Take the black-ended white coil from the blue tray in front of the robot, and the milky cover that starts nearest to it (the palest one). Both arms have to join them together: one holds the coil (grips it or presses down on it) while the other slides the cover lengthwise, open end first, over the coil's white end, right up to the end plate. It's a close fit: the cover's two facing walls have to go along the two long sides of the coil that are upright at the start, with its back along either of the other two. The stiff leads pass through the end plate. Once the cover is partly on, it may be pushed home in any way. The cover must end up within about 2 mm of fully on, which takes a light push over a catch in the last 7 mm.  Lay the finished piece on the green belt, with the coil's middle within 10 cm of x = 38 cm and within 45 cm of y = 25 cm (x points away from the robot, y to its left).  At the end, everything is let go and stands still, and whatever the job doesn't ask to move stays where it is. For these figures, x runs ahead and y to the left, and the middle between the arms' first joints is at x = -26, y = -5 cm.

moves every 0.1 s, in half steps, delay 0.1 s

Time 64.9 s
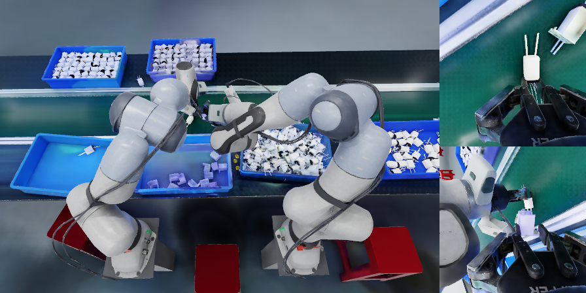C561 R478733420443567548552574458038e576623343 L460772449500600500412500547023e447645348

L501500499500500500477
L501500499500500500477
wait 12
L501500499500500500514
L501500499500500500510
L501500499500500500510
L500500500500500500505
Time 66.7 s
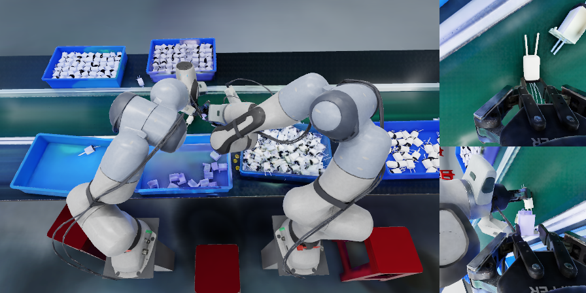C561 R478733420443567548552574458038e576623343 L460773448500600500412500547031e447645348

hold
L496498501
L496498501
L496498501
L496498501
L496498501
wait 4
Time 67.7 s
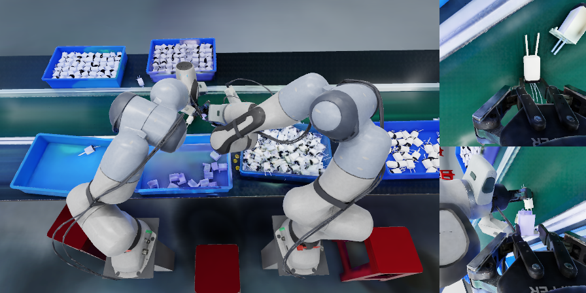C561 R478733420443567548552574458038e576623343 L460773448500600500412500547032e447645348

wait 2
L499498499500496500500
L499498499500492500500
L500498497500490500500
L500500497500488500500
L501500496500490500500
L503500494500492500500
L503500494500494500500
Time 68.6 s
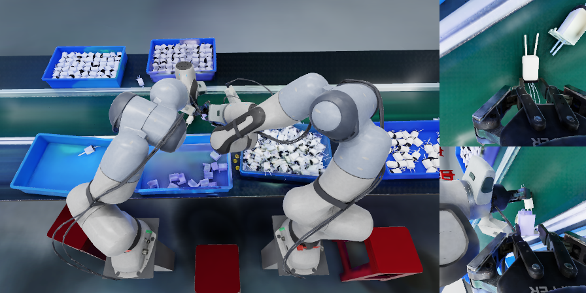C561 R478732420443567548552574458038e576623343 L459772449500600500410500544032e447645348

L503500494
L503500494
L503500494
L503500494
L501500496
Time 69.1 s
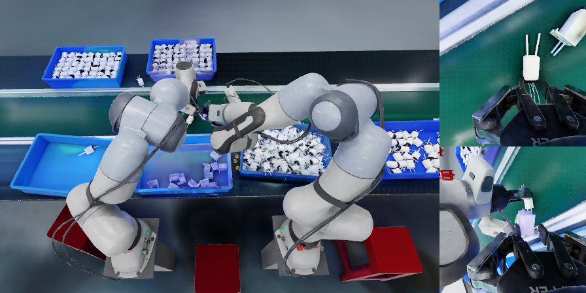C561 R478732420443567548552574458038e576623343 L459772449500600500409500542032e447645348

L501500496
hold
hold
hold
hold
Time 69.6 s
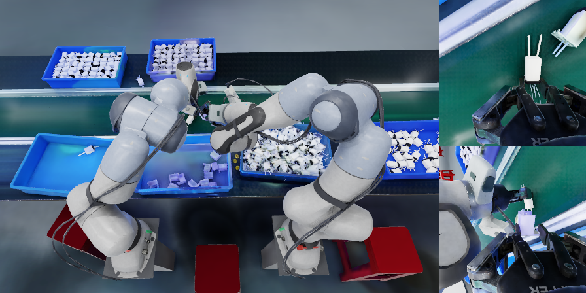C561 R478732420443567548552574458038e576623343 L460773448499600500409499542032e448644348

hold
L500498500500500500467
L500498500500500500467
L500500500500500500468
L500500500500500500477
L500500500500500500477
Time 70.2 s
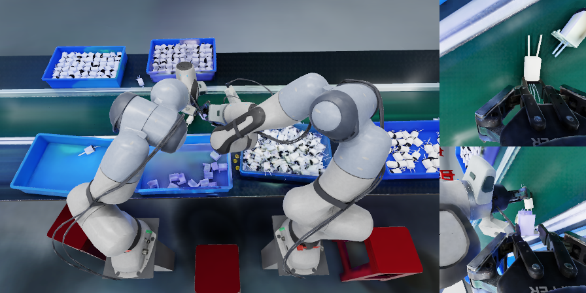C561 R478732420443567548552574458038e576623343 L460772448499600500409499542023e447644348

L500500500500500500477
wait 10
L500494500
L500486500
R497500500 L500472500496500496490
L500460500493500493490
R482504501 L499448499485502482490
R465508501 L497440503477502472490
R429516505 L497440508468504459490
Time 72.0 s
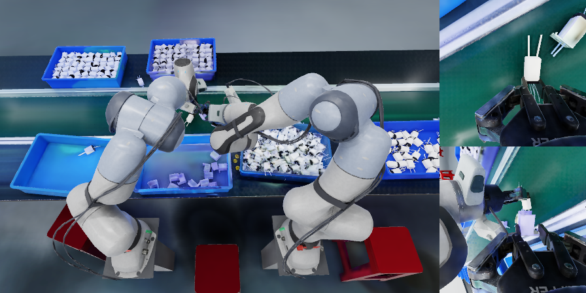C561 R478733419444567548552574458038e574623343 L460767447503600496409504540023e445642348

R398522514 L500442517463506449490
R377530524503500500490 L500448523462508445490
R364540531 L504452527461508443490
R374556538 L507462530463508446490
R390576548e401582553 L508474534466508449490
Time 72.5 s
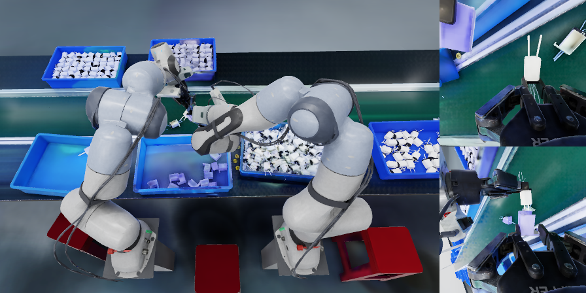C561 R463733418445567549552574457038e562625343 L459756445529592475414537535023e432641354

R419590561e422588561 L508490534473508459490
R445596569 L508498531479508465490
R464586564 L507506527487508476490
R477574556 L507508524494508486490
R487558544 L504508521499506490490
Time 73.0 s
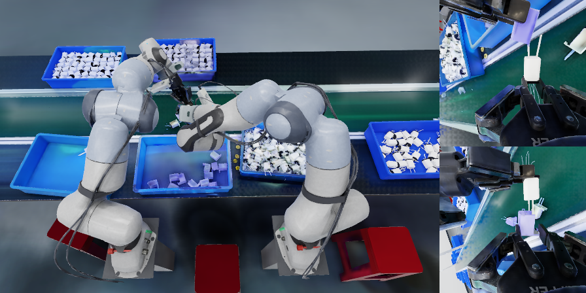C561 R449740425444567549551574456038e549633348 L459750447550577459426562527023e422652364

R493548533 L504504516500506492490
R494542523500494497490 L500504514499504493490
R494540514501494496490 L499504513500504494490
R496540513501494496490 L496506516500502494490
R497540511501494496490 L497504514
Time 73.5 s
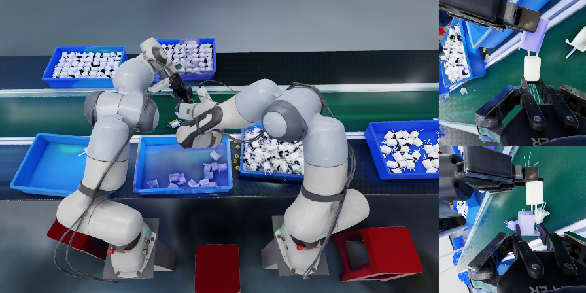C561 R448743429444567549549574455038e548637351 L460750448551575457428564527023e421656366

R497542511501494496490 L500500511
R496538510 L501496507
R494530508 L504494501
R494518506 L504494499
R494506503 L501498496
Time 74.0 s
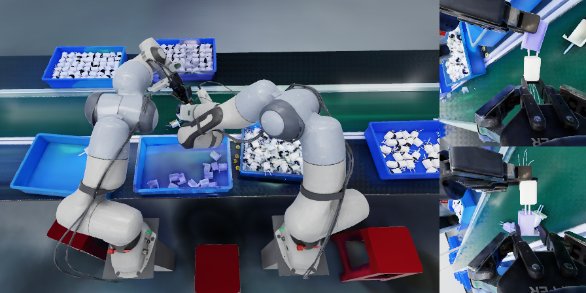C561 R448747430444568548552573456038e548639353 L460751450552574457430566528023e420659367

R497494500 L499500496
R500490497 L499500496
R501490496 L499500496
R504492496 L499500496
R506494497 L499500496
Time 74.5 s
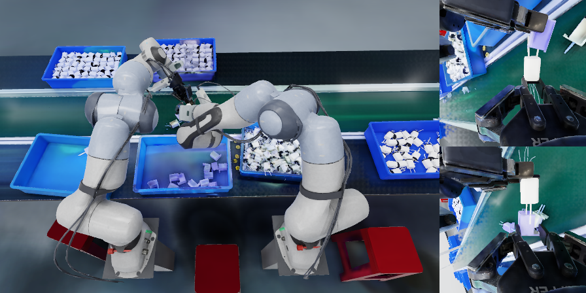C561 R447748431444567548552574457038e547641354 L460751450552574457430566528023e420659367

R508496497 L499500496
R507496496 L499500496
R507496496 L499500496
R507498496 L499500496
R507498496
R506500494
R506500494
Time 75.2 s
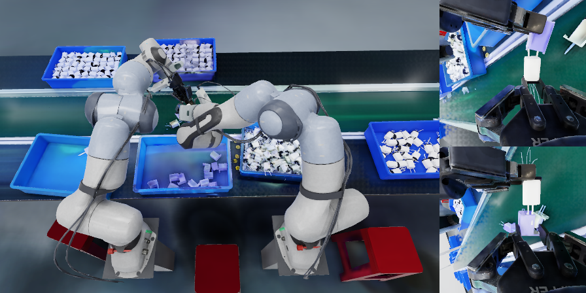C561 R447748431444567548552574457038e547641354 L460751450552574457430566528023e420659367

R504500496
hold
hold
hold
hold
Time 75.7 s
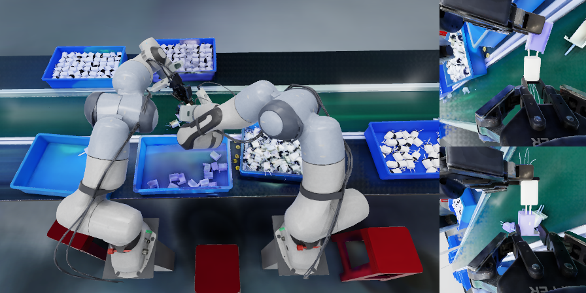C561 R448748430444567548553574458038e548640353 L460751449552574457430566528023e420658367

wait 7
R497502500
R497502503
R497504506501498499490
R497504508503496497490 L500500500499498501490
R497506511504496496490
R499506516504494496490
R500506517504494496490
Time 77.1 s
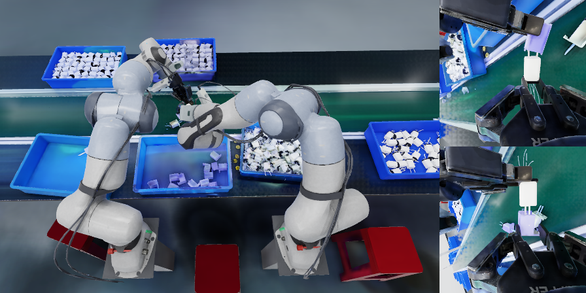C561 R448748431444568548552574457038e548640354 L460751449552574457430565528023e420658367

R499504518506494497490
R499502521506494497490
R499502521506494497490
R497502520506492497490
R494502517506492497490
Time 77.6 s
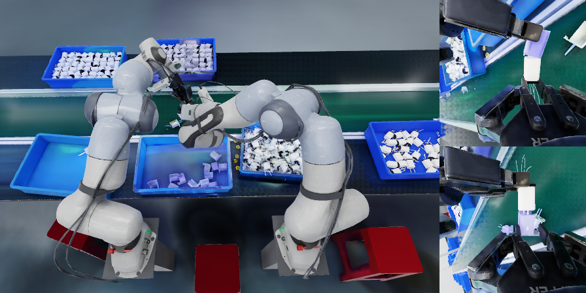C561 R450748432445568548552573456038e548640354 L460751449552574457429565527023e420658367

R493502516506492497490
R493502516506494497490
R493502516506494497490
R493502516506494497490
R493502516504494499490
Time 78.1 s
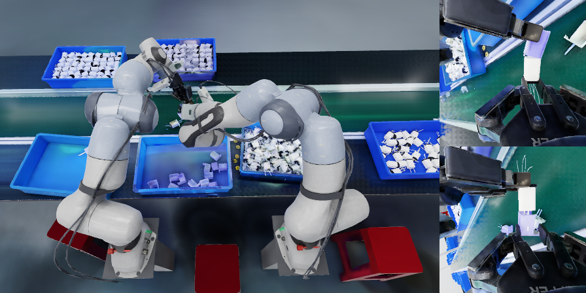C561 R450748433445568548554573457038e548640354 L460751450552574458429565527023e420658367

R496502513
R497504511
R499506507
R496508501
R494506497
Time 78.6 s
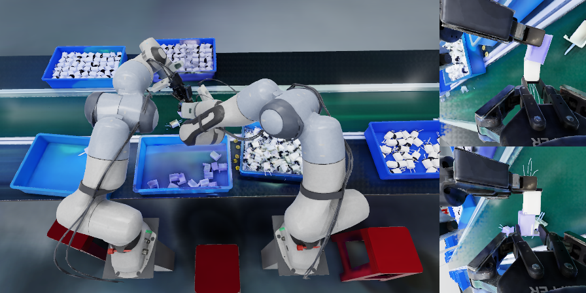C561 R449748435444568548555573460038e549641354 L460751450552574458429565527023e420658367

R497504497
hold
hold
R499496499
R499496499
hold
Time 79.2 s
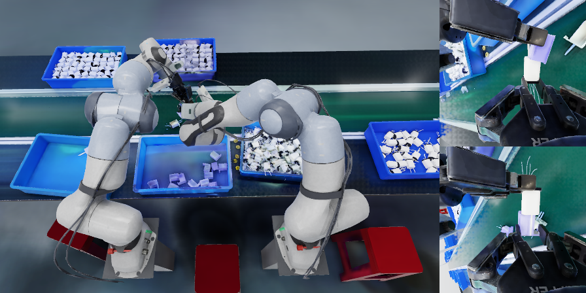C561 R449749434444568547555573460038e548642355 L460751449552574457429565527023e420658367

hold
hold
R504498499
R506498497
R510496496
R516496493
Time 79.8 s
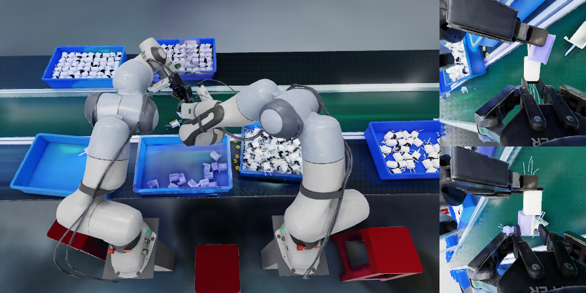C561 R449748435444568548555574460038e549641355 L460751449552574457429565527023e420658367

R518496493
R523494492
R523496492
R523496492
R521498493
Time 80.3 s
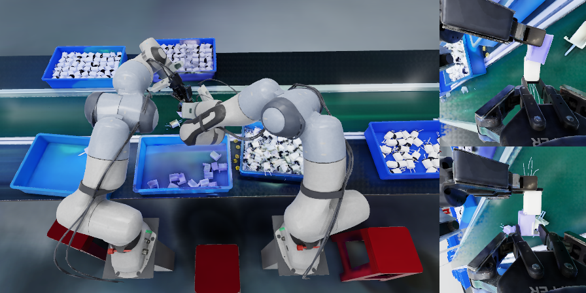C561 R449748434443567548554574459038e550641355 L460751449552574457429565527023e420658367

R520498494
R518498493
R518498493
R518498493
R516496496
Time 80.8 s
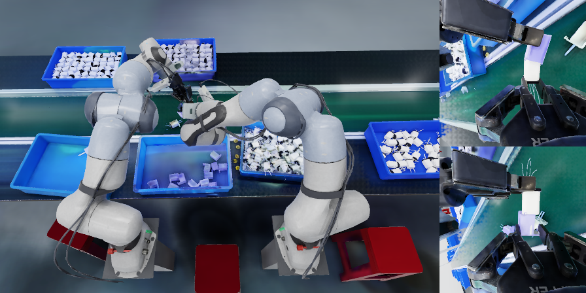C561 R450748434443567548554574460038e550641356 L460751449552574457429565527023e420658367

R513494496
R510496496 L497500503
R507496496 L494502503
R506498497 L494504503
L494504503
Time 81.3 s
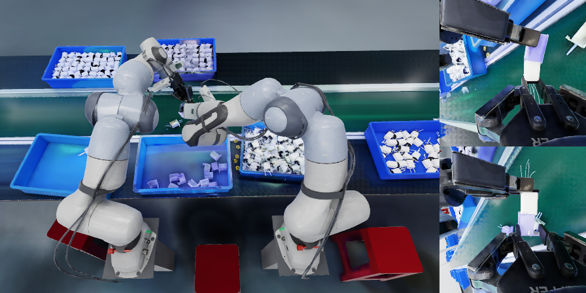C561 R452747434444568548555574460038e551640355 L461750449552574457429565527023e421658367

L494504503
R494500497 L496504501
R494500497 L497504503
R494500497
R494500497
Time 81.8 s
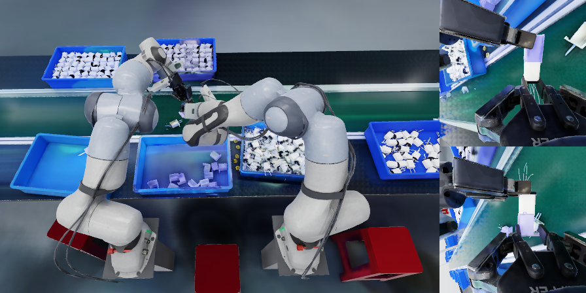C561 R452747434444568548555573460038e552639355 L460750449552574457429565527023e420658367

R494500497
R496502501 L500502500
R497502503 L497502497
R501502507 L496500493500504500490
R506502511 L494498489
R507502516 L496498487
R508502517 L494498486500506500490
R511504523 L494496486500506500490
R513502527 L493496484500506500490
R517504531 L492496483500506500490
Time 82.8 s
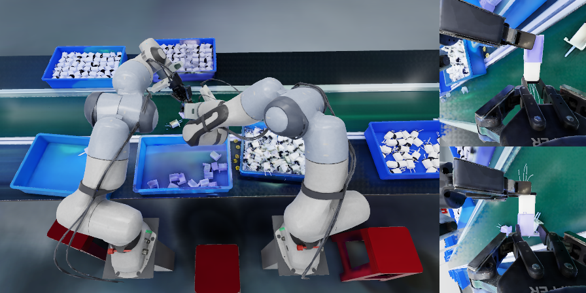C561 R452748434444568547556573460038e552639355 L460751449552574457429565526023e420658367

R517504534 L493494482500508500490
R515504533 L493494482499508499490
R517504537 L492494480497508500490
R518504538 L492494480497508500490
R518504538 L492494480497508500490
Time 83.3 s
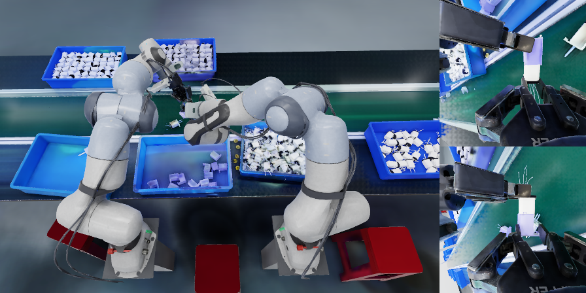C561 R453748434444569546556573461038e552639355 L460751449552574457429565526023e420658367

R517504537 L493494479497508500490
R517504537 L493494479497508500490
R517504537 L493494479497508500490
R517504537 L493494479497508500490
R517504537 L493494479497508500490
R517504537 L493494479497508500490
R515504535 L493494479497508500490
R515504533 L493494479496506501490
R515504530 L492496477494502503490
R514504526 L492496477491498506490
R514502520 L490498476487494507490
R517504526 L490496473486494508490
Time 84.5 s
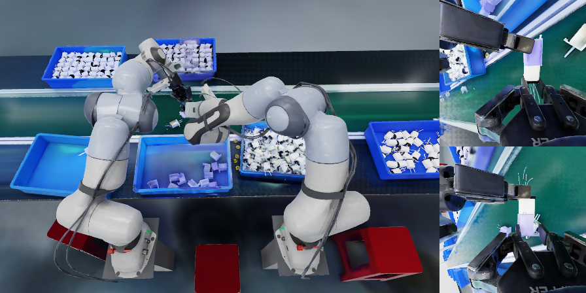C561 R453748434444569546556572460038e553639355 L459751449552574457428565525023e420658367

R520506531 L490496470487496507490
R523508537 L490494467489500506490
R523508540 L490494465489502506490
R524510544 L490492465490506504490
R524510547 L489492463492508503490
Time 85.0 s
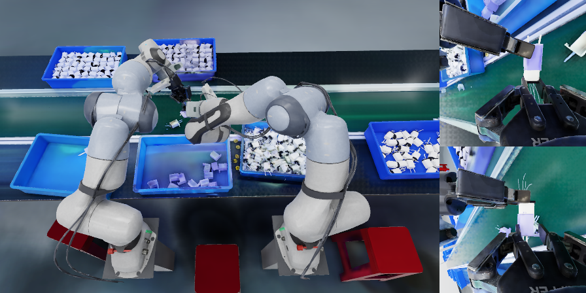C561 R454748435444569546557572460038e553639355 L459752448552573456425564519023e420658367

R525512551501506504490 L489492463493510501490
R528512554501506504490 L487492462494512500490
R530514558501506504490 L486492460494512500490
R531516562501506504490 L486492458494514500490
R532516567503506503490 L483490455493512501490
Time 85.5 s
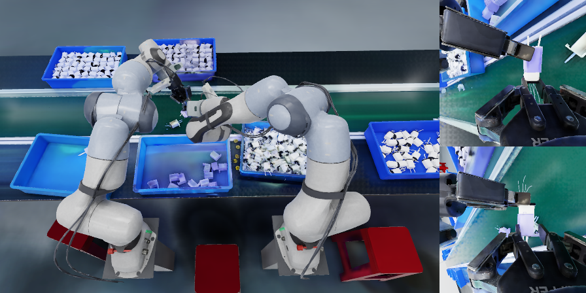C561 R455748436444569545557572460038e554639356 L459751448552573456426564518023e420658367

R534518571503508503490 L482490453492510503490
R537518574504508504490 L480490452490510504490
R537518576504508504490 L482490450489508506490
R537518576504508504490 L480490452490510504490
R529518569504508504490 L482490456493510504490
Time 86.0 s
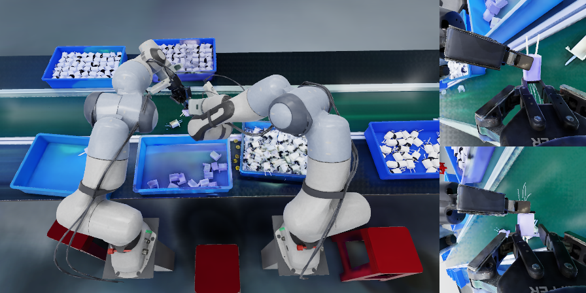C561 R456748438444570544557571460038e556640357 L459751447552573455426564518023e420657367

R531516571504508504490 L480490452492512503490
R532518572504508504490 L480490452492512503490
R534518574504508504490 L479490450492512503490
R534516574504508504490 L479488450492512503490
R534516574506508503490 L480488449492512503490
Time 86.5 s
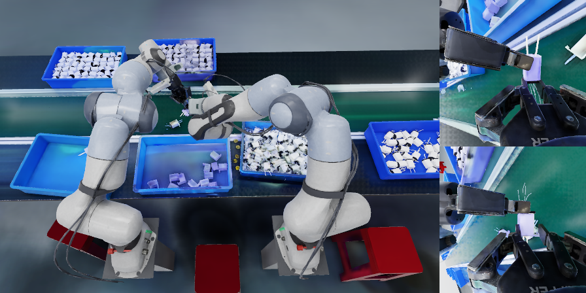C561 R456749438444570544557571460038e556640357 L459752447552573455425564518023e420657367

R534516571506508503490 L480488449492512503490
R534516571507508504490 L480488449492512503490
R534516571507508504490 L480488449492512503490
R534516571507510504490 L480488449492512503490
R534516571506510503490 L480488449490512504490
R531516568506510503490 L482488453492512503490
R529514564506510503490 L483490458492510503490
R527512558506510503490 L487490465494510503490
R524510550506510503490 L490490473496508501490
R524512550506510503490 L490490473496508501490
R521510544506510503490 L492492480499508501490
R517508540506510503490 L494492486500506500490
R515508535506510503490 L494492489500506500490
R513506530506510503490 L497494494503506500490
R511506525506510503490 L500494500504504499490
R508506523506510503490 L501494501504504499490
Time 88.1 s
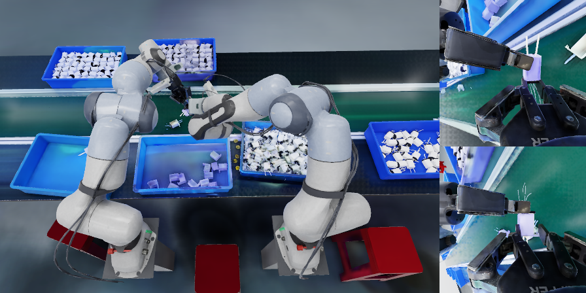C561 R456749438444570544557571460038e556640357 L459752447552573455425564518023e420657367

R510506521504508504490 L501494501504504499490
R508506520504508504490 L501496501504504499490
R508506520504508504490e496512507 L501496501504504499490
R508506520504508504490 L501496501
R507506518503506503490 L501496501
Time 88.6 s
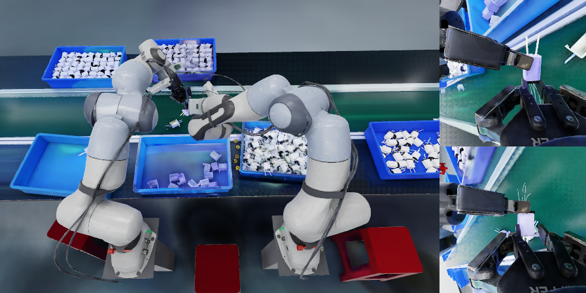C561 R456749439444570545557572460038e556640357 L459752447552573456425564518023e420657367

R508506517503506503490 L501494501
R507504516503504503490 L501494499
R506504514 L500494497
R504506513 L497496494
R503506511 L496498493
